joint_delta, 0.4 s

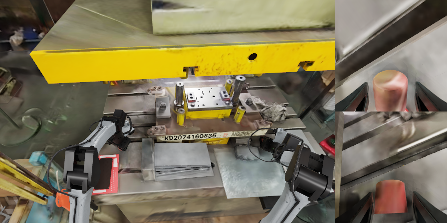R joints -36 122 63 20 -25 0, 459 -556 27, 82 -8 -56, -27 -93 -26, 49. L joints -11 136 113 -60 -5 23, 483 235 23, 14 7 -99, -55 -83 -13, 56. Camera -47 9 870, 67 -4 -74, -7 -100 -1

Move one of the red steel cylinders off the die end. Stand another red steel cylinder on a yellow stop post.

R500501502499499500451 L500500497502499500444
